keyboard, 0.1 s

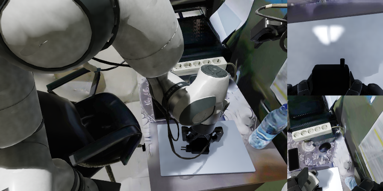R 306 305 406, 7 87 50, 98 2 -18, 89. L 150 685 333, 0 100 -9, 100 -1 -8, 65. Camera 712, -7 75 66, 100 9 0

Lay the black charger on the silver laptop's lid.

L> x25
